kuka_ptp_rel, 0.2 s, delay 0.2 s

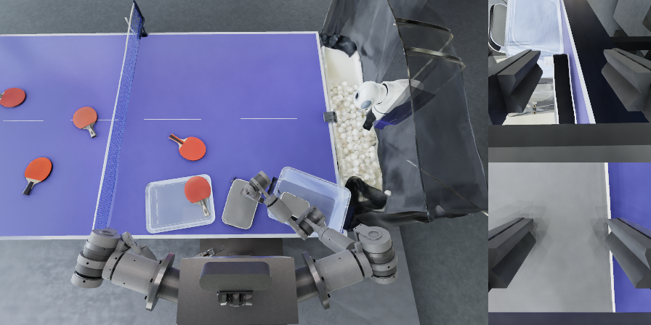R joints 129 -109 -107 -70 -4 104 68, 333 -71 47, 11 -6 -99, -44 -90 0, 61. L joints 77 78 39 -58 95 83 -54, 62 97 23, 42 -90 -13, -7 11 -99, 54. Camera 43 -22 1448, 34 0 -94, -1 -100 0

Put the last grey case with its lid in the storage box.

R: PTP_REL {A1 0.35, A2 0.08, A3 0.22, A4 0.15, A5 0.08, A6 0.09, A7 -0.17}
R: GRIP(60.1)
L: GRIP(54.7)
